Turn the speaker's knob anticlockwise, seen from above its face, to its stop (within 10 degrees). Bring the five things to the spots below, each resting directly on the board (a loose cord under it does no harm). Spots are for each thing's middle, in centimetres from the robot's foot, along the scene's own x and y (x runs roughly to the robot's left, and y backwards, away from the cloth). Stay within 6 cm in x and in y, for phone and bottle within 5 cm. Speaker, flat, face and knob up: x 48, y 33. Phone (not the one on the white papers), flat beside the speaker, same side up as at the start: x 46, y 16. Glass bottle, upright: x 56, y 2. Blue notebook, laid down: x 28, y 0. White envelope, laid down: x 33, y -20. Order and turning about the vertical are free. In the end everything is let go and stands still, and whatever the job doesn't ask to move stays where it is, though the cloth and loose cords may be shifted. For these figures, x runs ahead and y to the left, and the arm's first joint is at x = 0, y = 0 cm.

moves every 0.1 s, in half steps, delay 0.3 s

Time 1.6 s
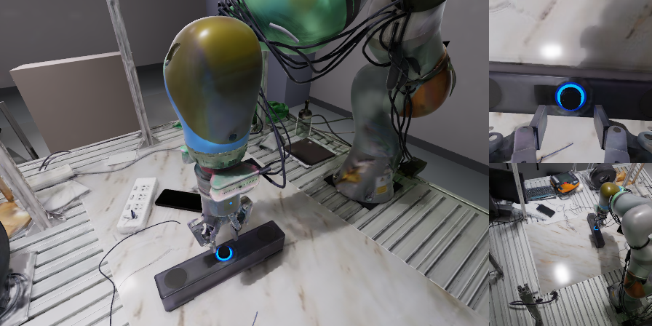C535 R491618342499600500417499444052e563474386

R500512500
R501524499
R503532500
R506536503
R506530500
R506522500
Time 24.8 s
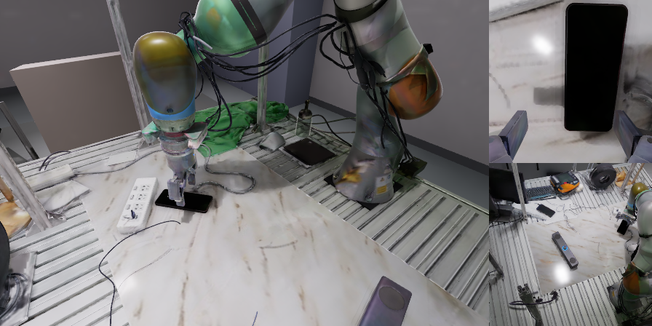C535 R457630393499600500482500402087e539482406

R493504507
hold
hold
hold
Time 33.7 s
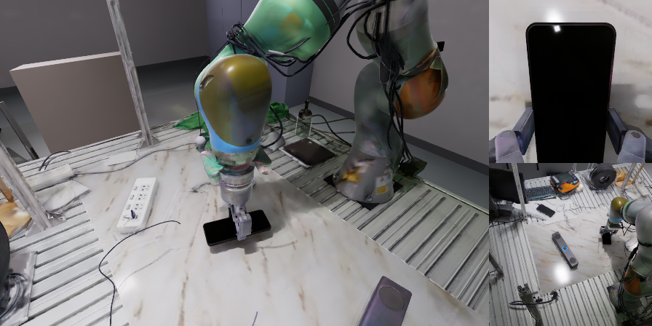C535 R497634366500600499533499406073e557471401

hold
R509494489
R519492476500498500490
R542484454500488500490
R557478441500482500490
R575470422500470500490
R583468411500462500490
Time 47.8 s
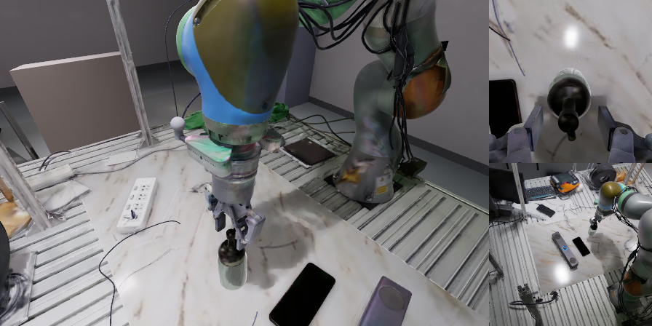C535 R495606336494600493571499429060e564468402

R500464500
R503450511500500500527
R510446524500500500527
R523464561501500499526
R537484593503500497514
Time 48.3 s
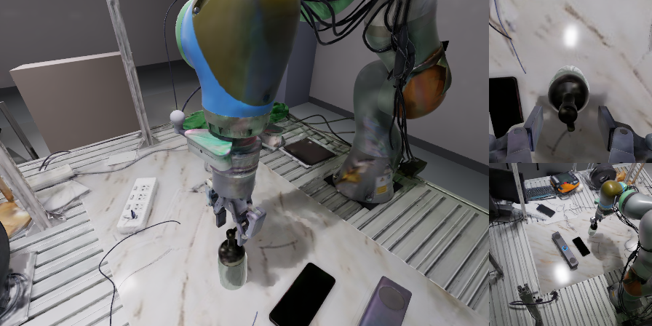C535 R495603337494600494571500429060e566467403

R545504624506502494500
R545514638507502493500
R543524645509502492500
R540528645509502492500
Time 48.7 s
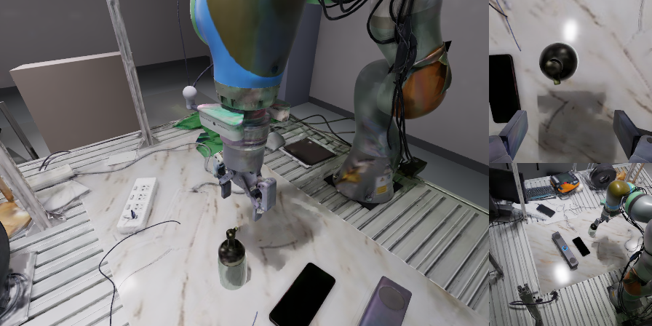C535 R501598350496600496572500430087e574462410

R536532643509502492500
R532536645510502490500
R525540646511502489500
R520544647511502489500
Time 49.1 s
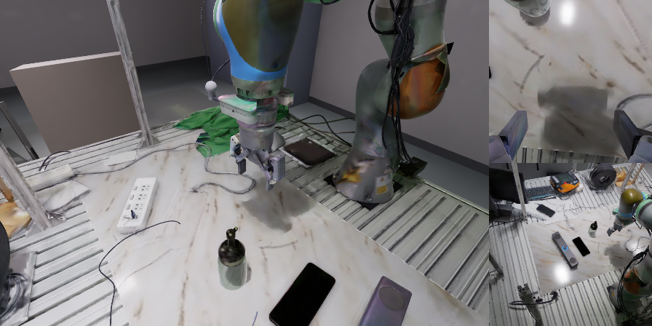C535 R509603378502600502572500431087e581459417

R516548646511502489500
R518550645513502487500
R516552643510502487500
R516552643510502487500
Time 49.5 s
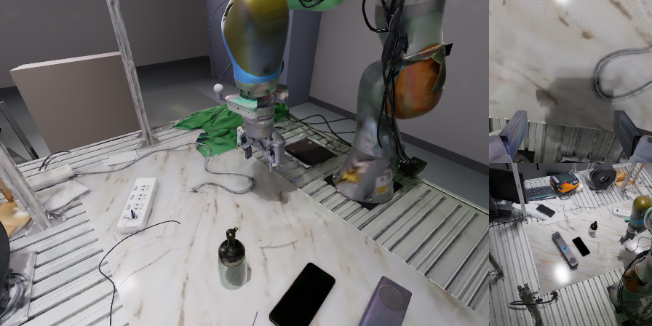C535 R513610407508599509573500432087e581459420

R519554646511502489500
R519554643510502490500
R525554643507502490500
R527554643507504490500
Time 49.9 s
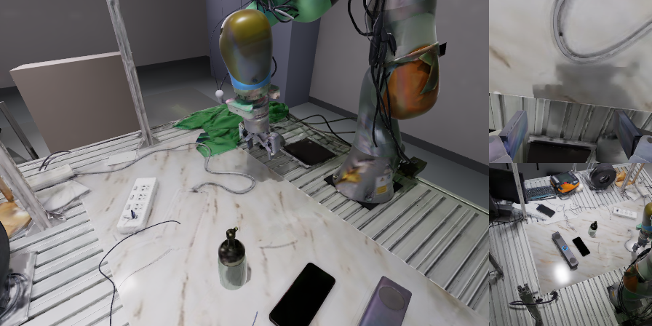C535 R515620435515597517574501433087e573462423

R528548629506504492500
R525542615503502494500
R521530582
R516520557
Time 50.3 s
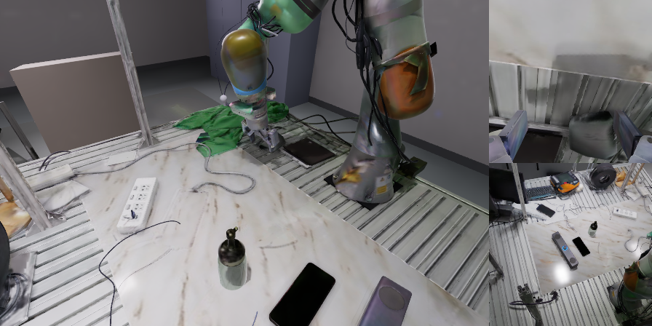C535 R519630463520595523575500433087e562466427

R507510527
R503504511
hold
hold
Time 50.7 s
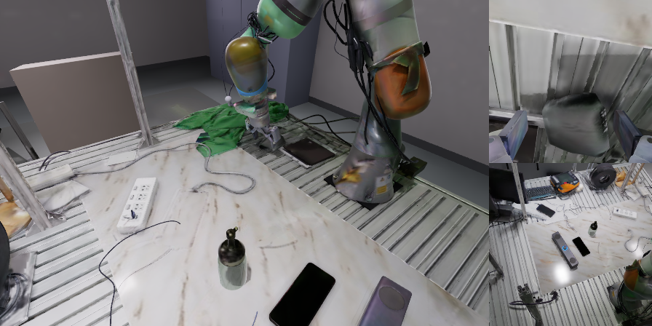C535 R522635477522595523574499433087e557469432

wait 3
R500514500
R500528500
R506540500
R507544502
R514532509
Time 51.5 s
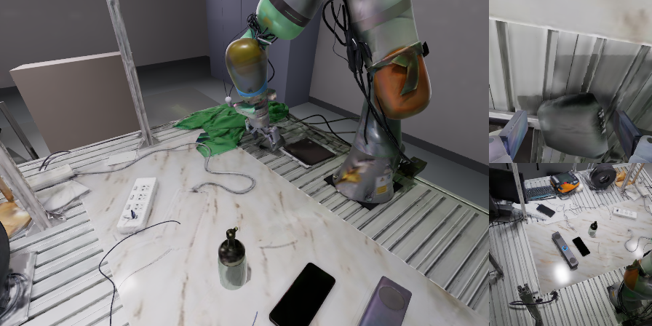C535 R522637478521595524574500433087e555470433

R520518514
R522506520
R522502520
R519500520
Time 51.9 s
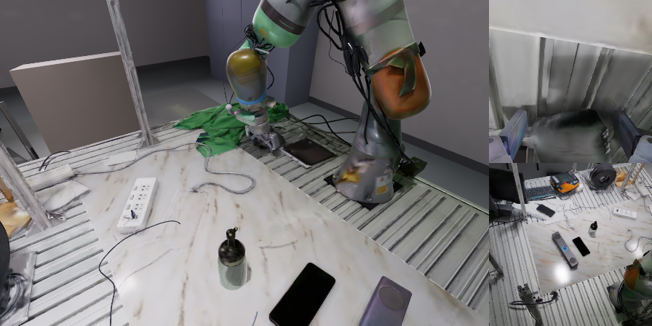C535 R522644479521595524574500433087e550473434

R515500519
R511500511
R507498504
hold
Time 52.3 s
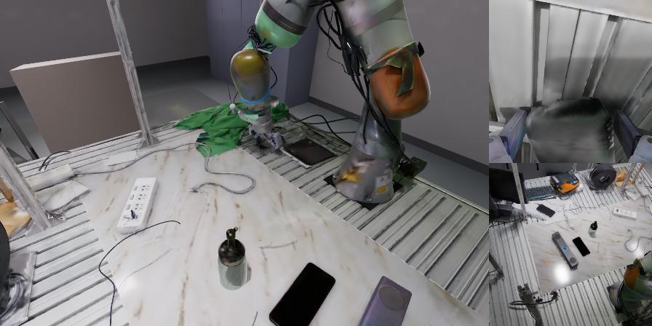C535 R526644483522595523574499433087e550473436

hold
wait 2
R503500500500502500460
R501500499500502500460
R501500499500500500460
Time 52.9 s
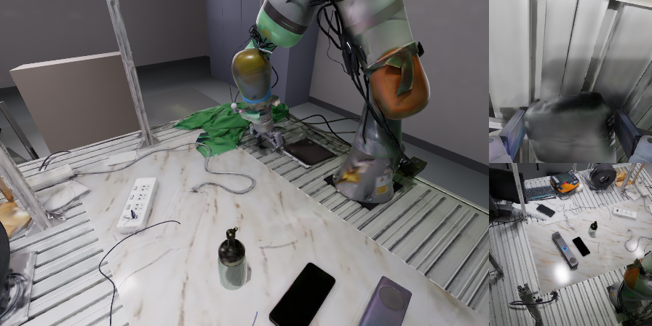C535 R526644484522595523574500433087e551473437

R501500499500500500460
R501502499500500500460
R500502500500500500460
hold
